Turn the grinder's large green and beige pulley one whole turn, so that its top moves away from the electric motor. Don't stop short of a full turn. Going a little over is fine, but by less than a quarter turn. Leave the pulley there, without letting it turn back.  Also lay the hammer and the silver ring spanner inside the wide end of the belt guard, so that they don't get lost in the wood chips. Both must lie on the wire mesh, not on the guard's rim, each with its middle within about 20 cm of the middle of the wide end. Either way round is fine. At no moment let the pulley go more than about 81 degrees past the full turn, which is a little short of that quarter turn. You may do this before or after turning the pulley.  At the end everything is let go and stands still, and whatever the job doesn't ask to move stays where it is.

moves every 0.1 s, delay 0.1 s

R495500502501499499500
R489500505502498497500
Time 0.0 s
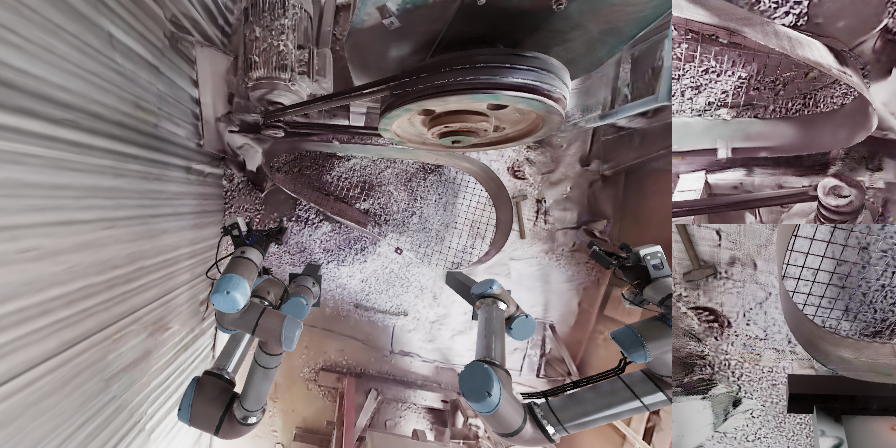C596 R689701219503588548400500506087 L434701235501588548400498506088

R473500512505496494493
R458500518508494490493
R437500527512491486485
R421500534515489482485
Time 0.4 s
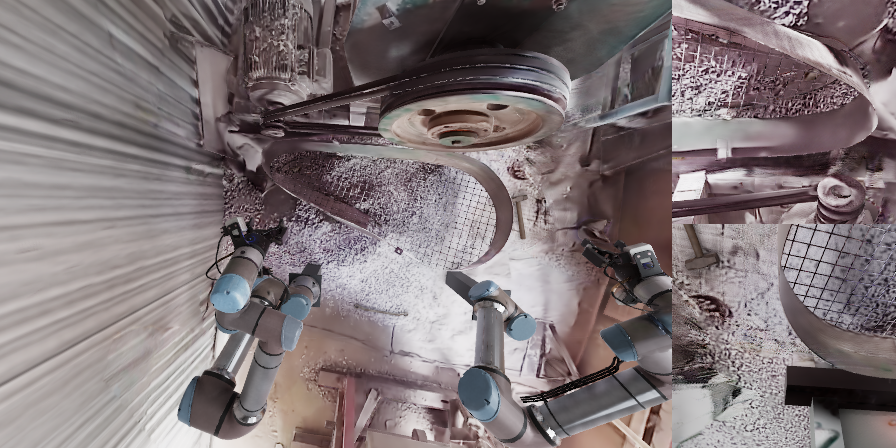C596 R683701222506586551400505503084 L434701235501588548400498506088

R408500539518488480483
R400500542520486478484
R395500544521486478483
R391499544521485477484
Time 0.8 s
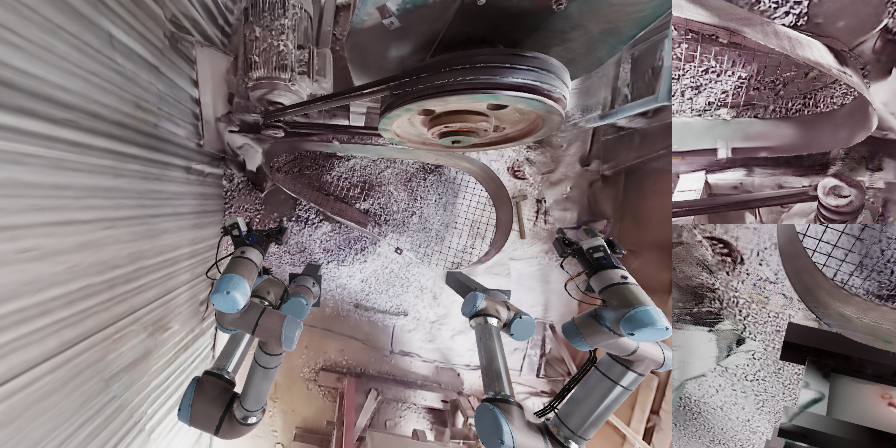C596 R664701231514577563403522495068 L434701235501588548400498506088

R390499544521485477483
R389499543521485477483
R388499542521485477483
R388500542521485477483
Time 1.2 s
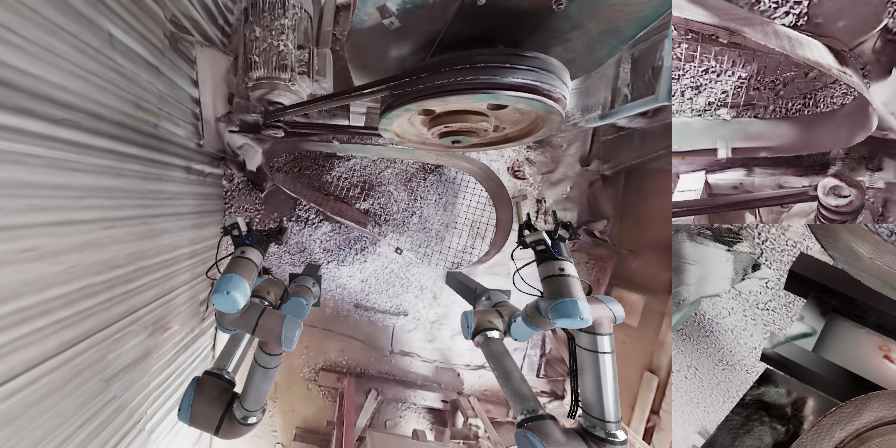C596 R638701242518561577410542488052 L434701235501588548400498506088

R388500542521485477483
R389500542521485477484
R389501542521485477482
R390501541520486477484
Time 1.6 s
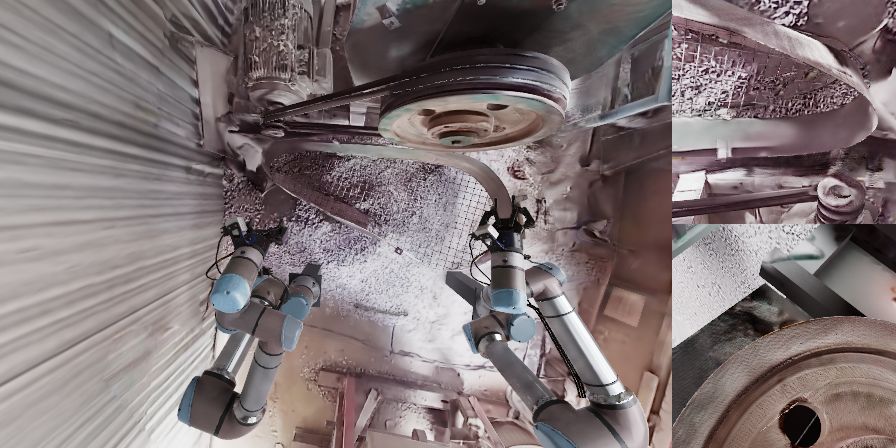C596 R612701253518543589422561486035 L434701235501588548400498506088

R390502541520486476483
R390502542520486476483
R391502542520486476484
R392502542520486476484
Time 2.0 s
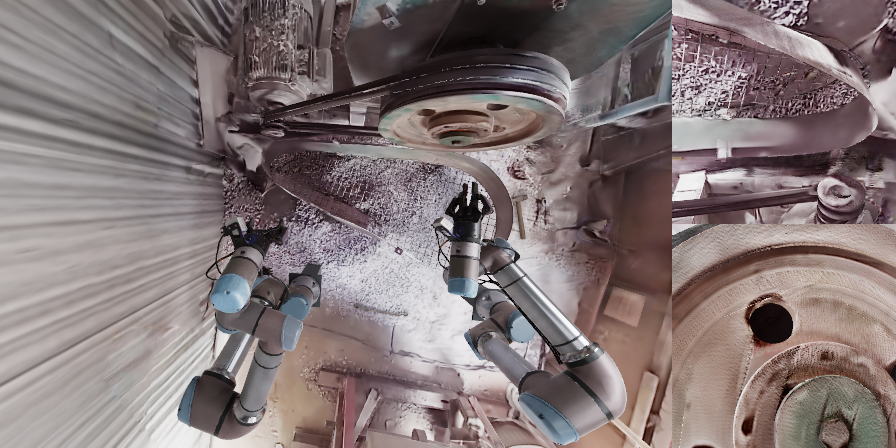C596 R585700263513524596437577489019 L434701235501588548400498506088

R401503538518487479486
R411503534517488481487
R430503526513491485492
R446502519510493488493
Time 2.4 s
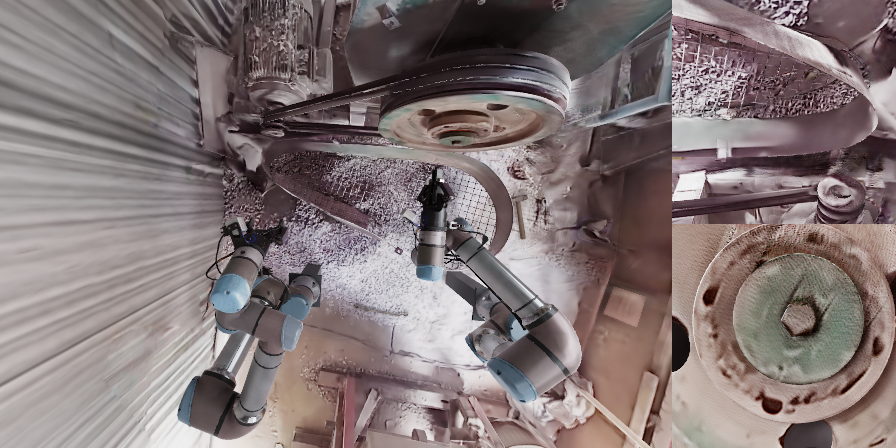C596 R561700273505507600453588496004 L434701235501588548400498506088

R465502512506495492500
R479501507504497495500
R489501504502498498500
R494501502
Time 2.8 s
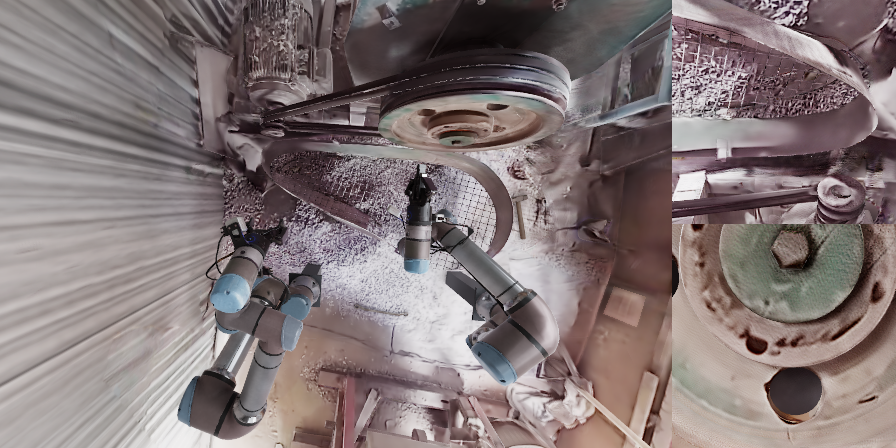C596 R551701276500500600460592500000 L434701235501588548400498506088

R497501501
R498501500
hold
hold
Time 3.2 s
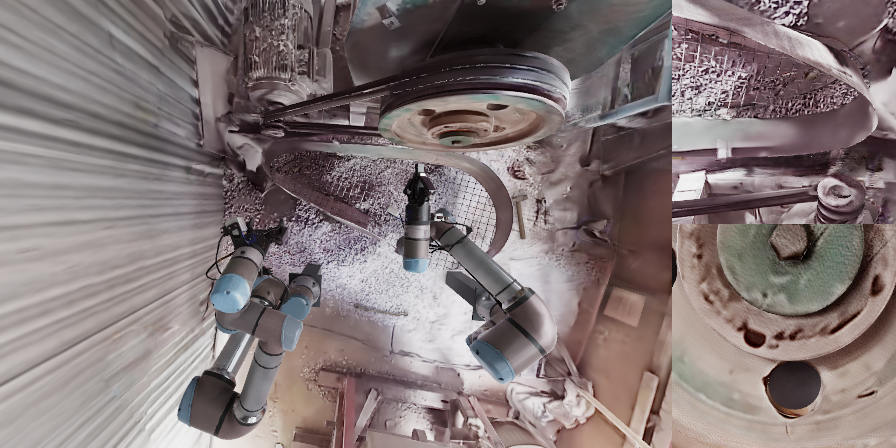C596 R550701277500499600460592500000 L434701235501588548400498506088

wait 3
R501501506500501499500
R503501512
R506503529498503498500
R510505544497505497500
R514507563496507496500
R516509577495508495500
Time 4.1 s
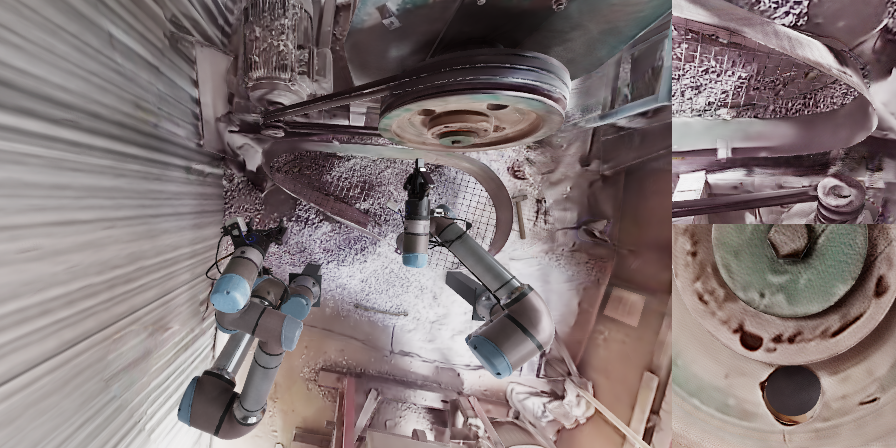C596 R551702282501500600462592500000 L434701235501588548400498506088

R516509579496507495500
R515508578496506496500
R512506566497504497500
R510504555498503498500
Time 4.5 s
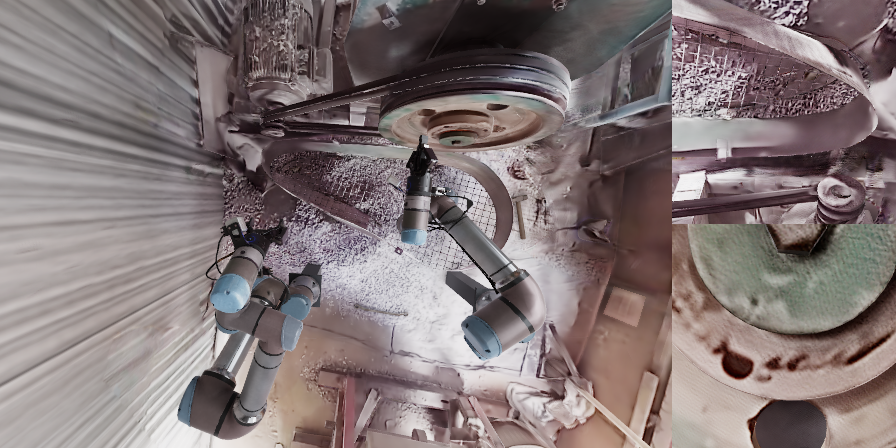C596 R554703300507504600465594499000 L434701235501588548400498506088

R507503540
R506502529
R504502521
R503501516
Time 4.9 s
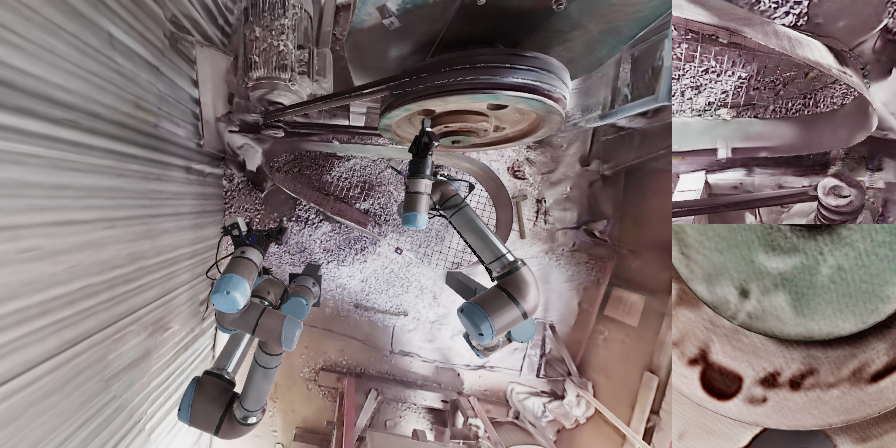C596 R555704311509505599466594498000 L434701235501588548400498506088

R503501513
R503501512
R503501512
R503501513
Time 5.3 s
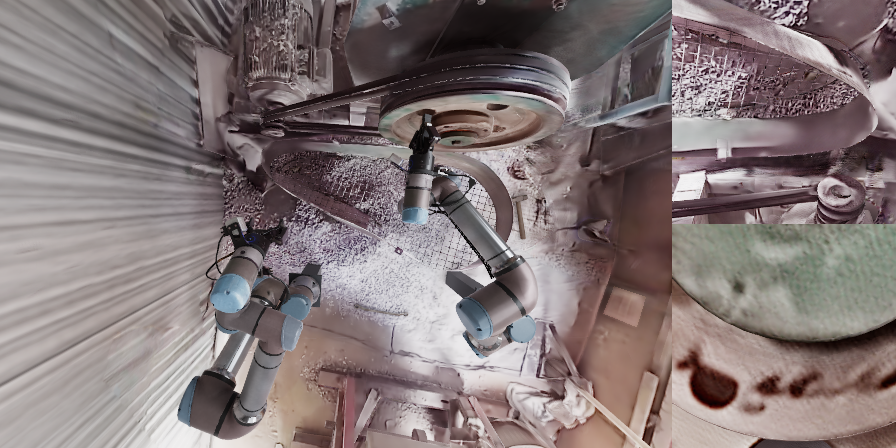C596 R555704314509505599466594498000 L434701235501588548400498506088

R503501514
R503501514
R502501511
R502501508
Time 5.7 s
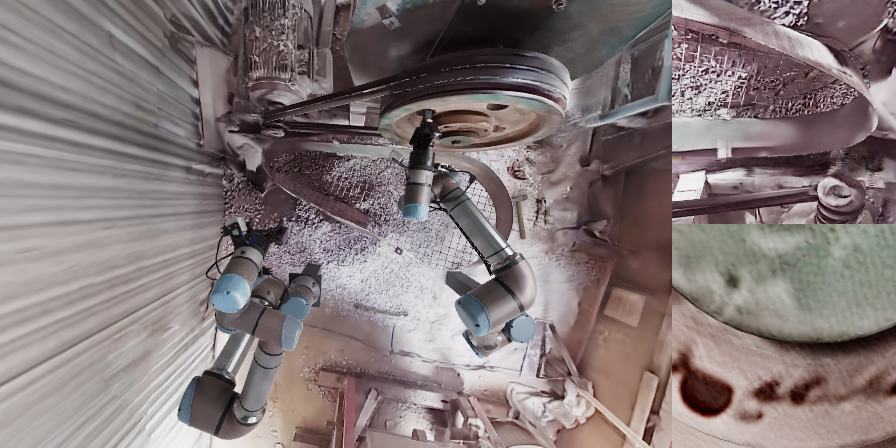C596 R556705317509505599466594498000 L434701235501588548400498506088

R502500505
R502500503
R502500502
R501500502
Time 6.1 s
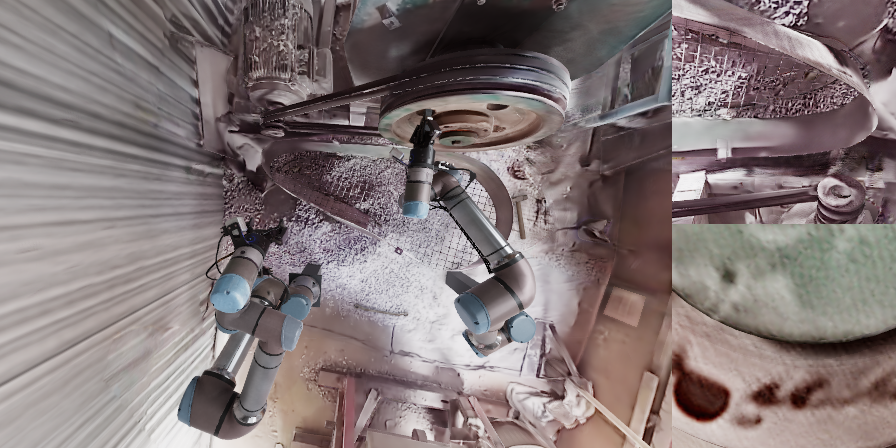C596 R556705318509505599466594498000 L434701235501588548400498506088

R501500501
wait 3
R501498499501499502500
R502497499501500504500
R503495499501500506500
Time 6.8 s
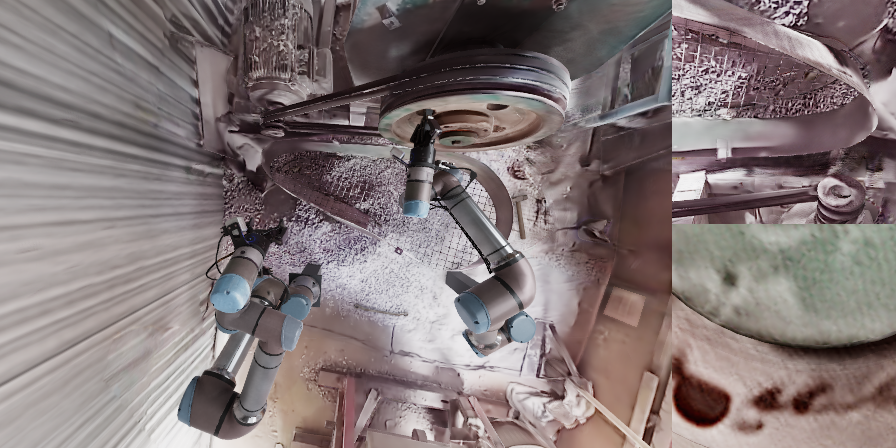C596 R556705319509505599466594498000 L434701235501588548400498506088

R503492499501500507500
R503490499501500507500
R503491499501500507500
R504491499501500508500
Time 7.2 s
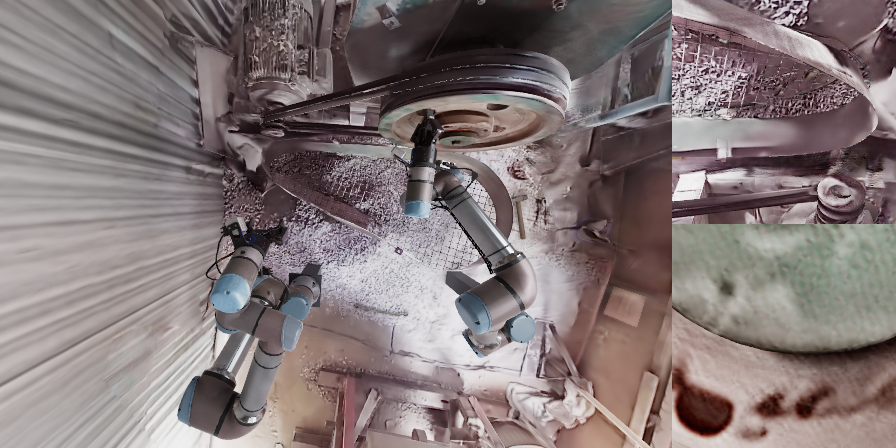C596 R557704319509505599462592499000 L434701235501588548400498506088

R504491499501500508500
R504491499501500508500
R504491499501500508500
R505490499501501508500
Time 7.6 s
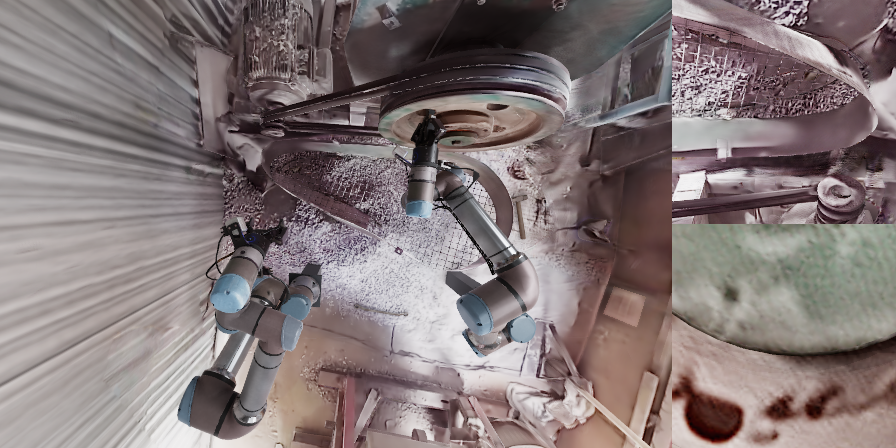C596 R557703319509505599456590499000 L434701235501588548400498506088

R506488499501501508500
R507486499502501509500
R509484499502501510500
R510482499502501511500
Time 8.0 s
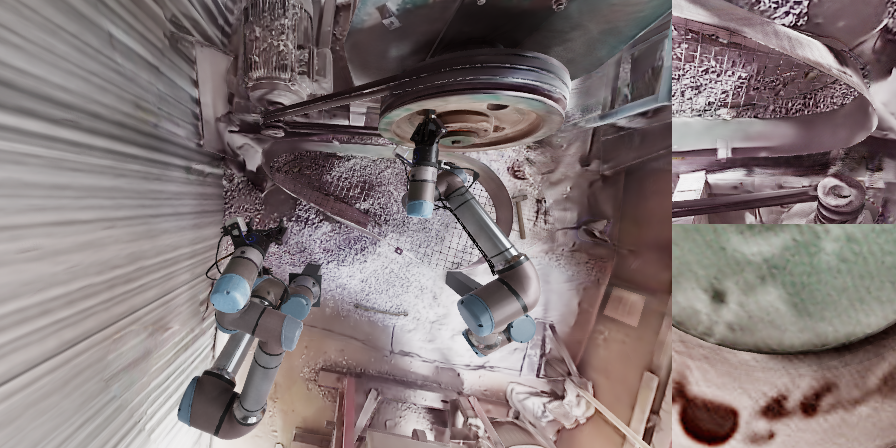C596 R557702319508506599451587499000 L434701235501588548400498506088

R512480499503502513500
R514478499503502515500
R516477499503502517500
R518476499503502519500
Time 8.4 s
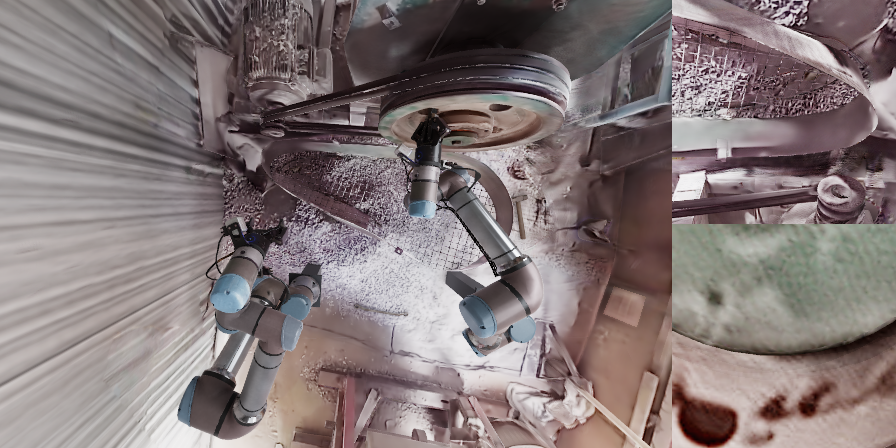C596 R559700319508506600443582500000 L434701235501588548400498506088

R519475499503502520500
R521475498503502522500
R522475498503502523500
R525476498504503525500
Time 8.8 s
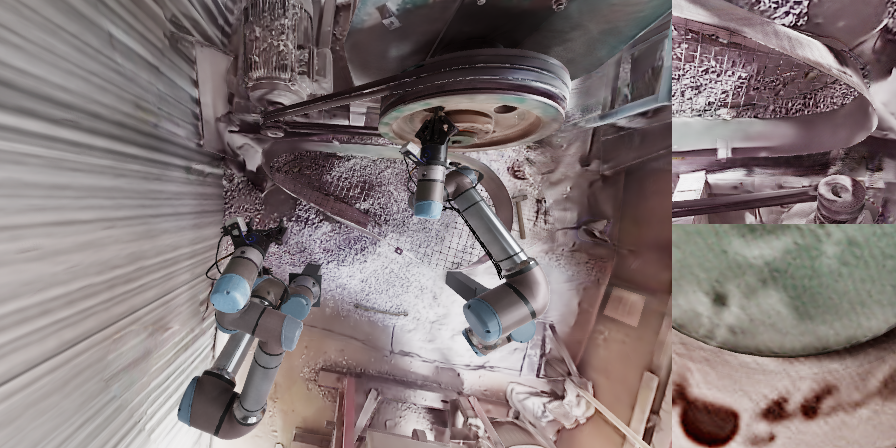C596 R562696319508506600430572501000 L434701235501588548400498506088

R526476498504503526500
R529477498504503528500
R531478498504503530500
R534479497504502532500
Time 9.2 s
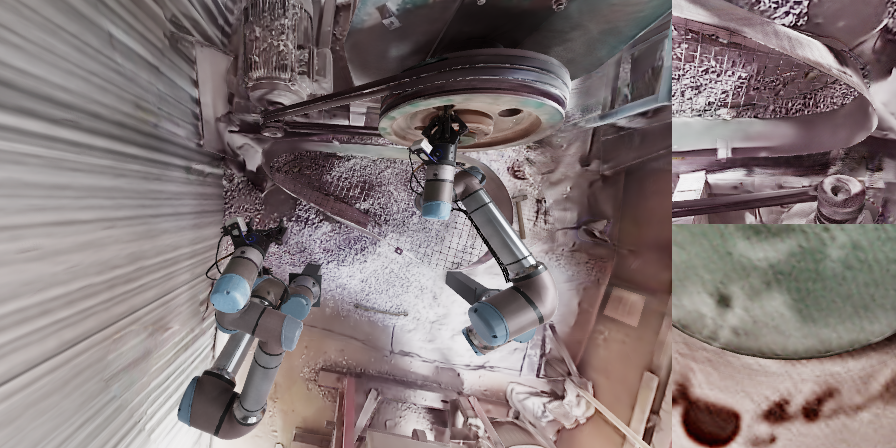C596 R567691318508505600417555504000 L434701235501588548400498506088

R537480497504502534500
R540483497504503535500
R542484496504503537500
R544488496504503537500
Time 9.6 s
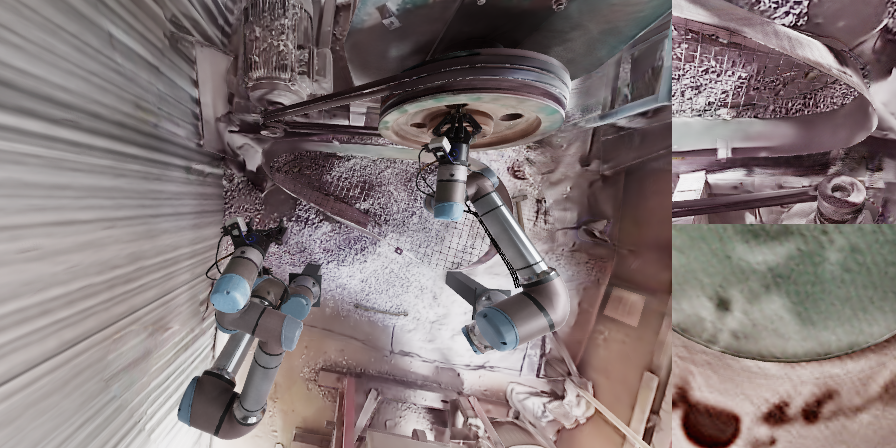C596 R574687318508505600405530506000 L434701235501588548400498506088

R546491496504503538500
R546495496504503538500
R546498496504503538500
R545503496504503538500
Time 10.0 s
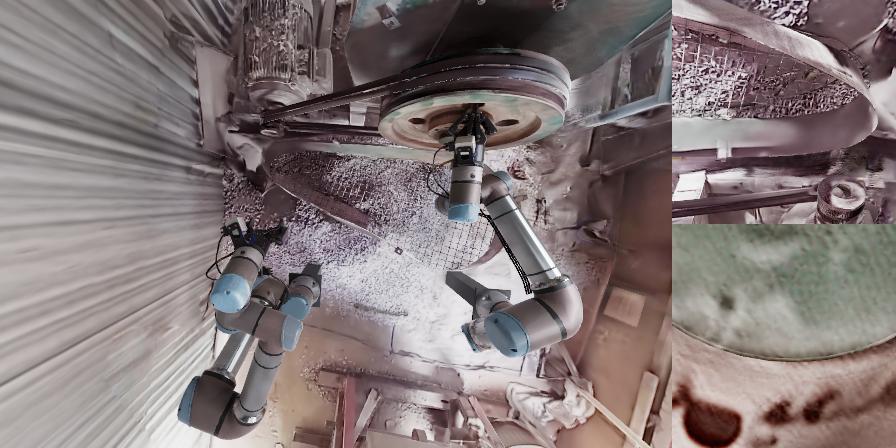C596 R583685317508505600400499508000 L434701235501588548400498506088

R544506496504503538500
R542509495504503538500
R540512495504503538500
R538516495504503538500
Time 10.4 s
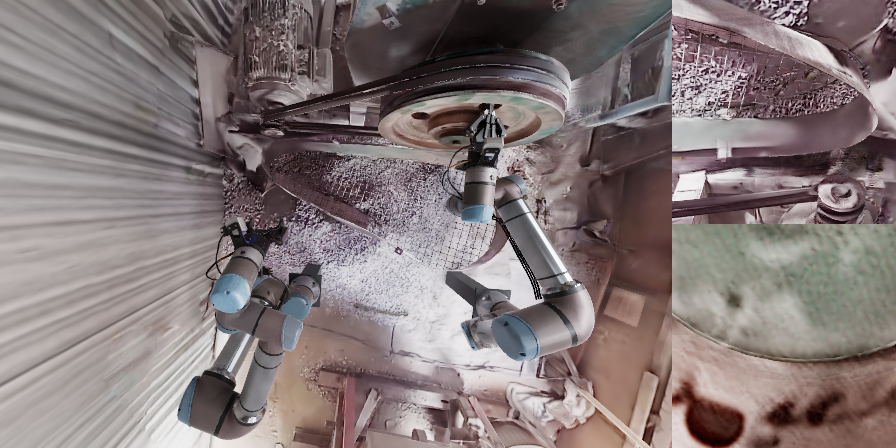C596 R593687316508505600406468509000 L434701235501588548400498506088

R537518495504503538500
R535521495504502538500
R533524495503502538500
R531527495503502537500
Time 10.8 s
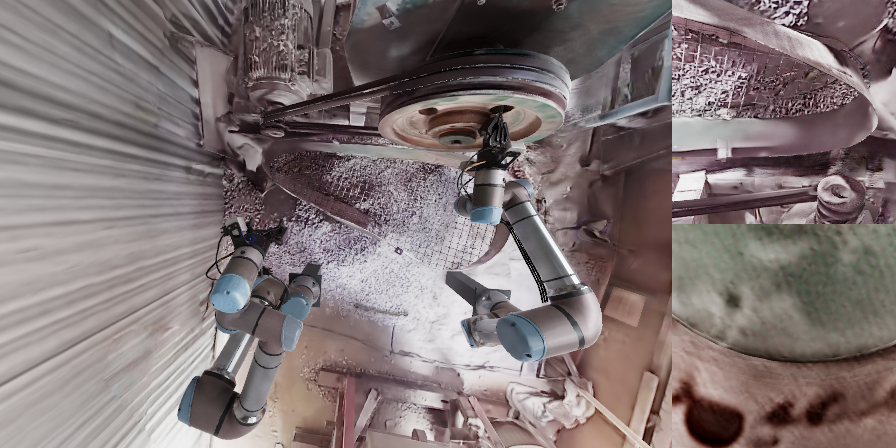C596 R601691315508504600421439509000 L434701235501588548400498506088

R529530495503502537500
R526532496503503537500
R524534496503503538500
R521537497503503538500
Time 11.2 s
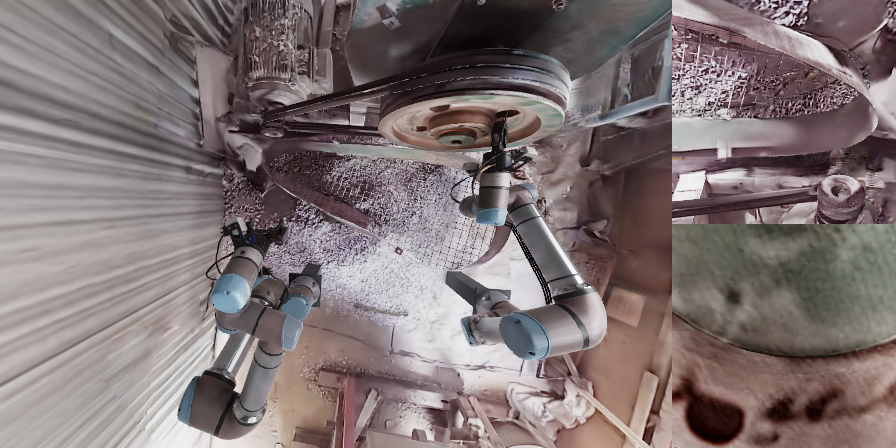C596 R608697314508504600444418508000 L434701235501588548400498506088

R517539497503502538500
R514540497503502537500
R511541497503502537500
R508541498503502535500
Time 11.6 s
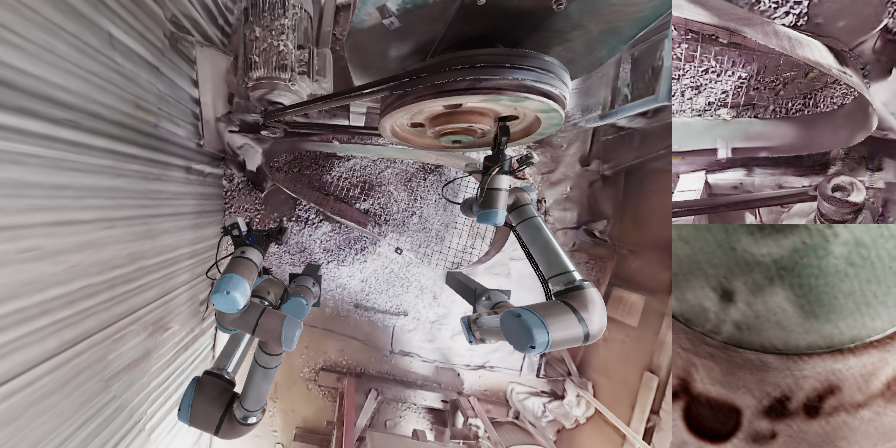C596 R612705314509504600473404506000 L434701235501588548400498506088

R505541498502502534500
R501539499502501531500
R499536499502501530500
R497533499502501527500
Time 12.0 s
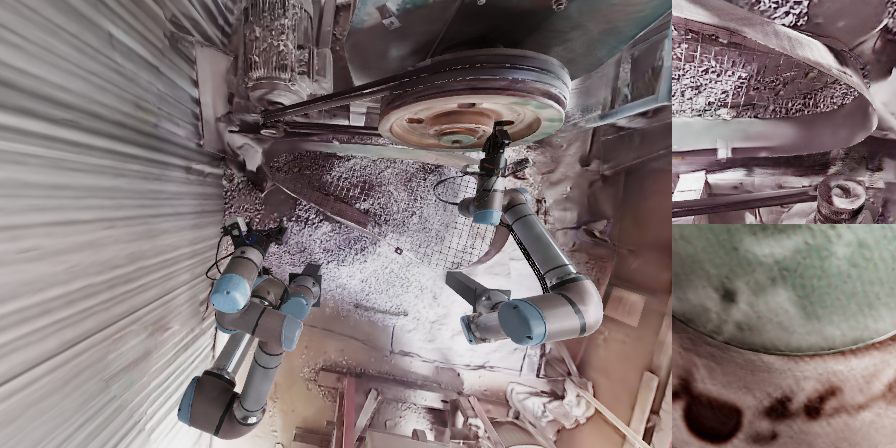C596 R614713313509504599501400504000 L434701235501588548400498506088

R496530499502501525500
R495526499502501523500
R493522499502501521500
R493519499502501519500
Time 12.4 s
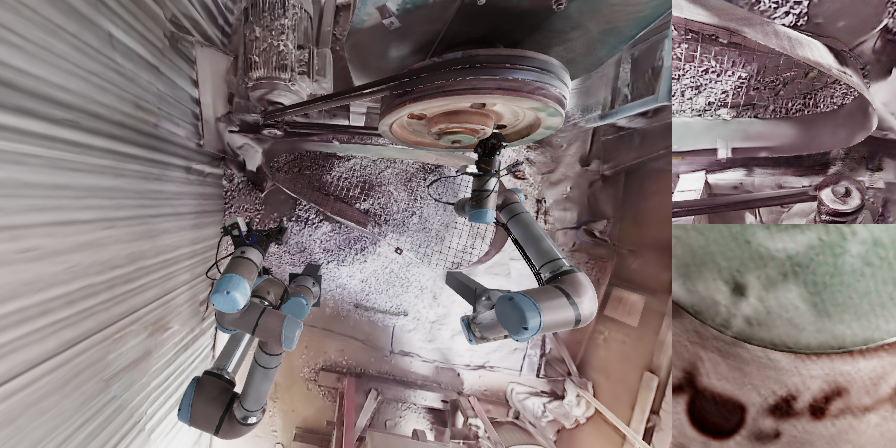C596 R613721313509505599522403502000 L434701235501588548400498506088

R493516499502501517500
R494513499501500514500
R494511499501500512500
R495509499501500509500
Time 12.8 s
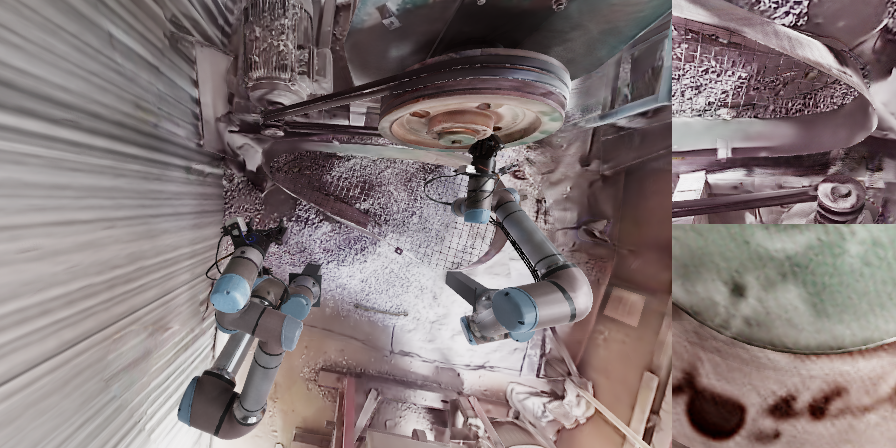C596 R612725313509505599536407501000 L434701235501588548400498506088

R495508499501500507500
R496506499500500505500
R496504499500500503500
R497503499
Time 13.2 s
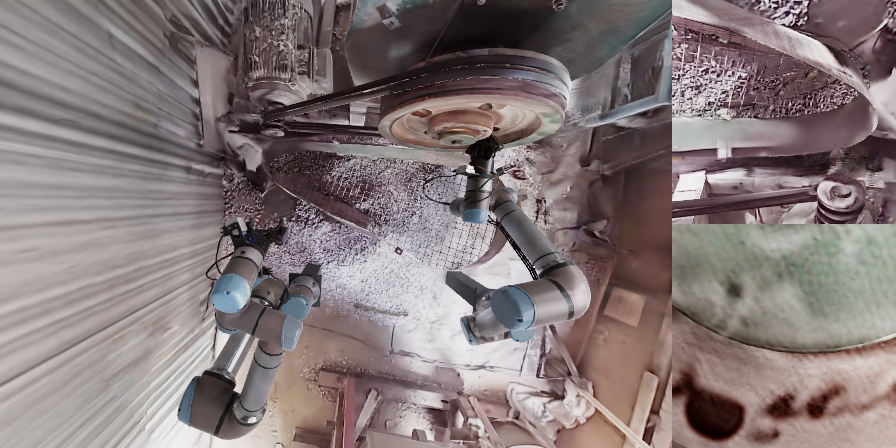C596 R611726313509504599542409500000 L434701235501588548400498506088

R497502499
R497502500
R497502500
R497502500
R498502499
R498502499
R498502499
R498502499
R498502499
R498502499
R497504499500499502500
R496505499500500504500
R495507499500500505500
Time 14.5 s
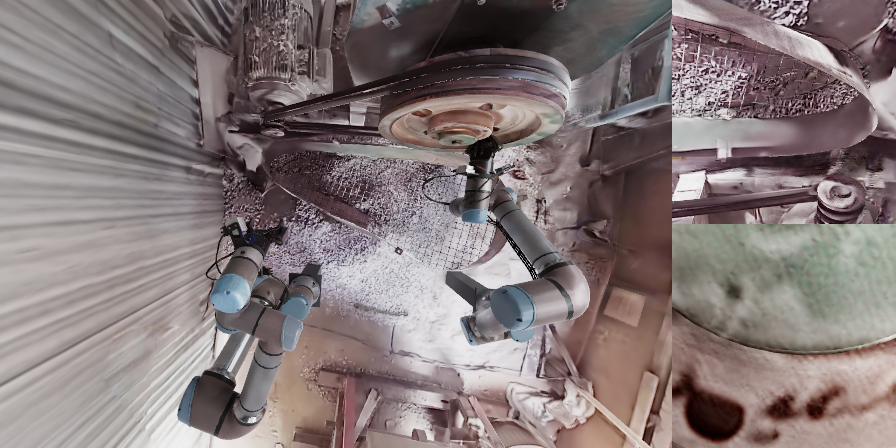C596 R611727313510504599544410500000 L434701235501588548400498506088

R494508500500500506500
R493510500500500507500
R492511500500499507500
R491513500500499508500
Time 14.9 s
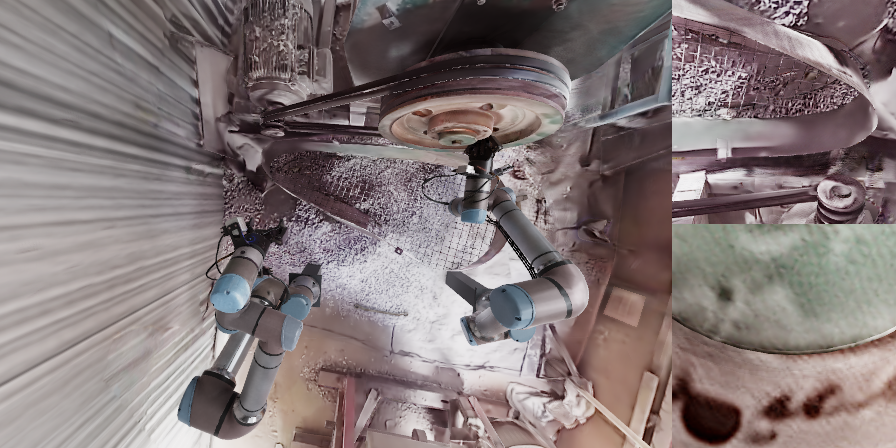C596 R611727313510504599548412498000 L434701235501588548400498506088

R491514500500499509500
R490515500500499511500
R489515500500500512500
R488516500500500514500
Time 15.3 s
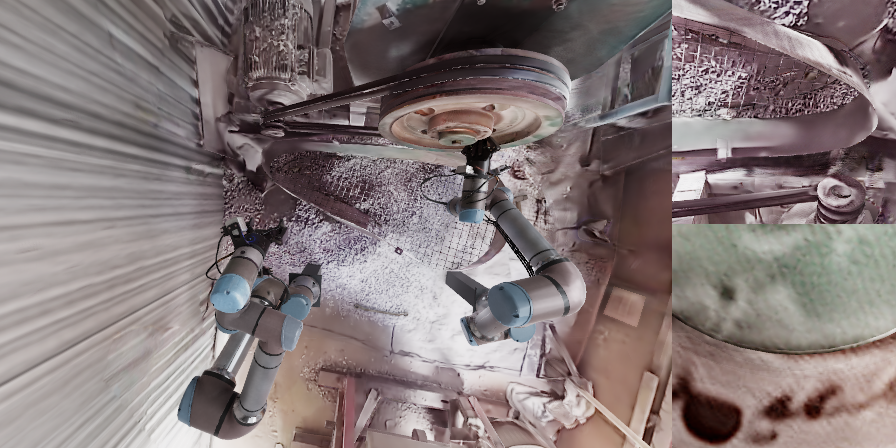C596 R610729313510504599554416498000 L434701235501588548400498506088

R487517500500500515500
R485517500501500517500
R483518500501500519500
R481519500502500521500
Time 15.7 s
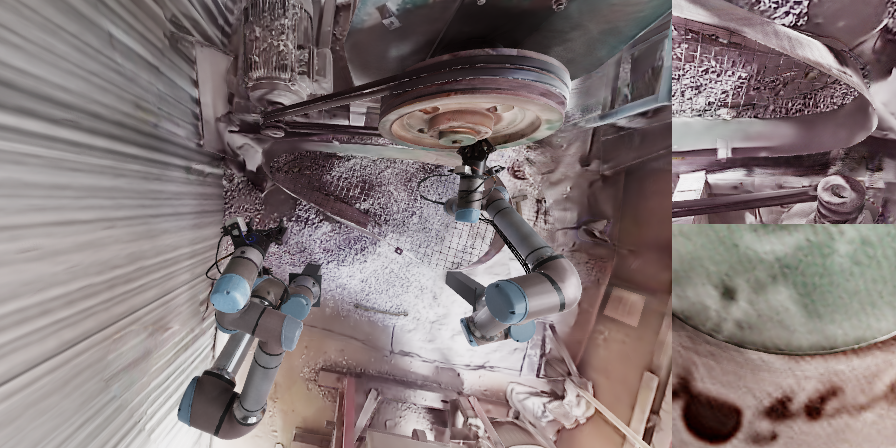C596 R608733313510504599564424497000 L434701235501588548400498506088

R479520500502500523500
R476520500502500525500
R473521500502500526500
R470521500502500528500
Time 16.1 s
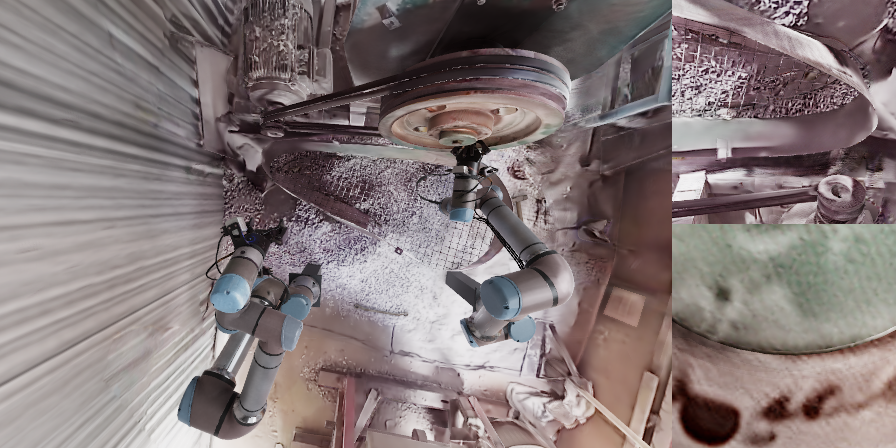C596 R604736313510504599578437495000 L434701235501588548400498506088

R467520501502500529500
R464519501502500531500
R462517501503500533500
R459515502503500535500
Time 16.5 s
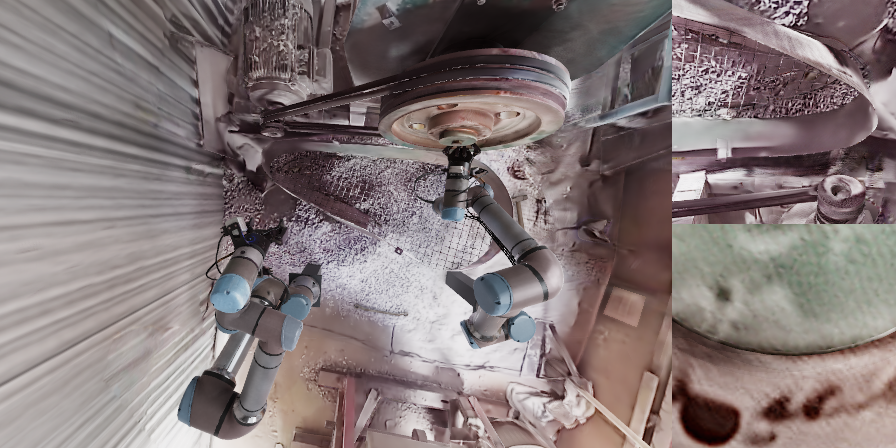C596 R598740314510504599590458493000 L434701235501588548400498506088

R457513502503500537500
R455509502503501538500
R454506502504501539500
R453502502504501539500
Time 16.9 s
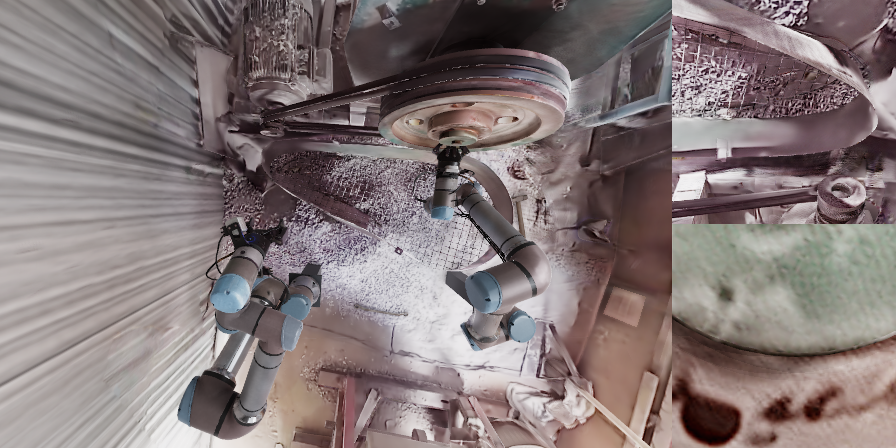C596 R590744315510505599599487491000 L434701235501588548400498506088

R453498503504501539500
R454494503504501539500
R455491503504501540500
R456487503504501540500
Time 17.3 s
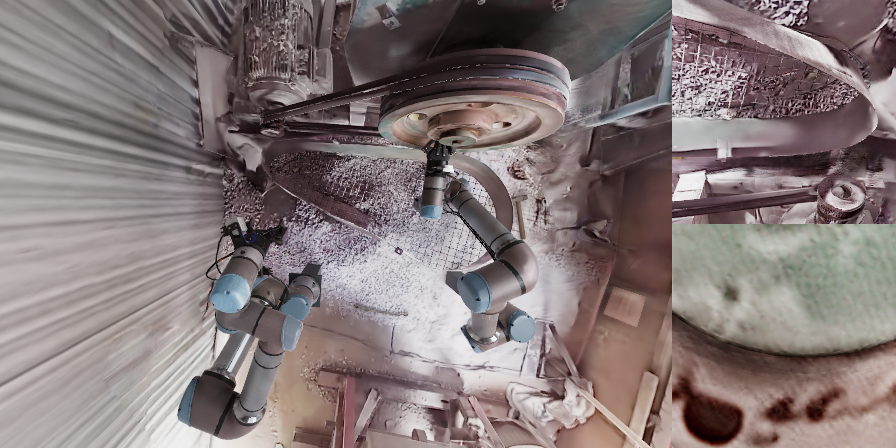C596 R580744315510505599597520489000 L434701235501588548400498506088

R457484503504501540500
R459480502504501540500
R461477502505501540500
R463474502505501540500
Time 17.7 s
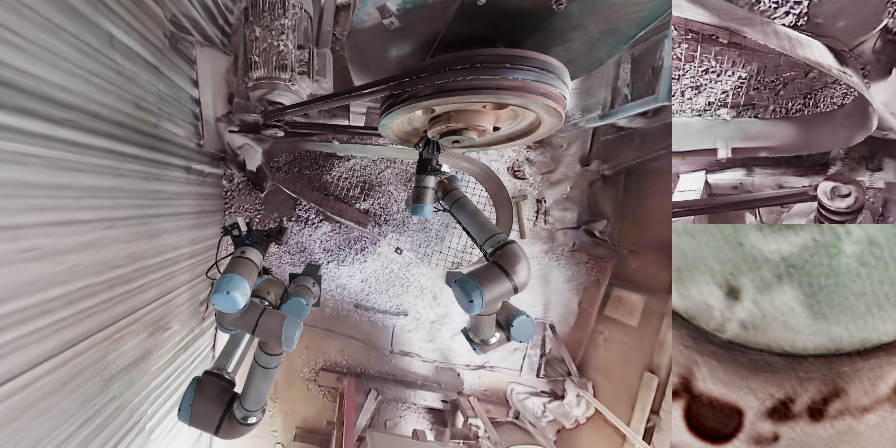C596 R570740317510505599585551489000 L434701235501588548400498506088

R465471502505501540500
R468468502505501540500
R470465502505501540500
R473462502505501540500
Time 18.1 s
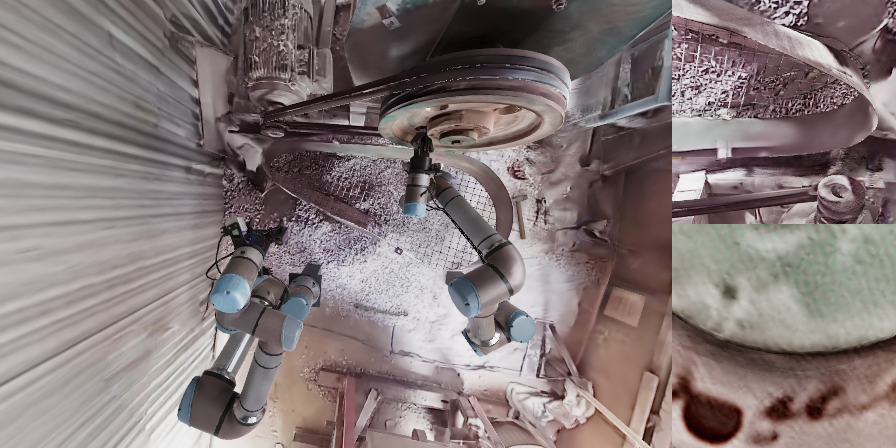C596 R563734318510505599564576490000 L434701235501588548400498506088

R476460501505501540500
R481457501505501540500
R484455501505501540500
R488453501505501541500
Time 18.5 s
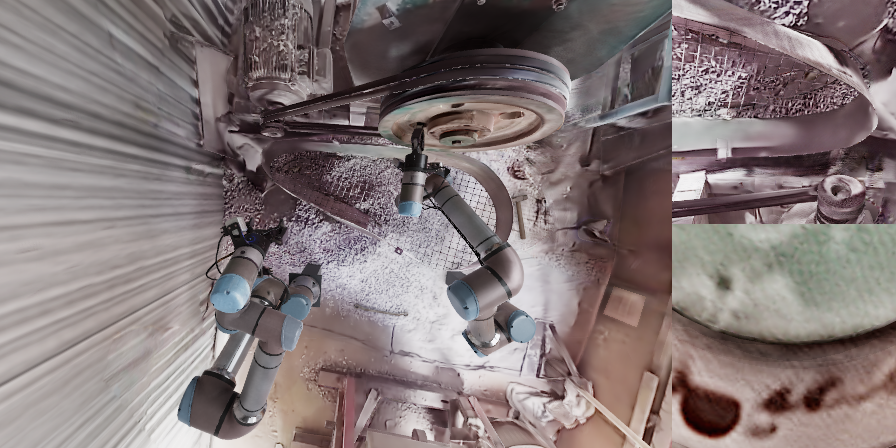C596 R557727318510505599536593491000 L434701235501588548400498506088

R492451500505501541500
R496450500505502540500
R500450499505502539500
R504451499505502537500
